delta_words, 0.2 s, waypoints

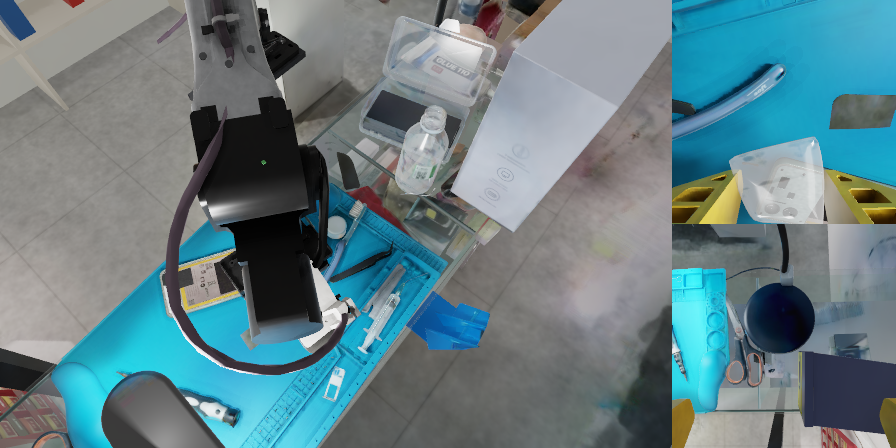R -372 247 -100, 38 86 -33, -66 0 -75, 94. L -58 501 174, -2 100 1, -78 0 -62, 41. Camera 560, 1 89 45, 100 -1 0

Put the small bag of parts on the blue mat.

R right 0 L left 4 down 10 near 7 ccw 1 tipright 1 close 3
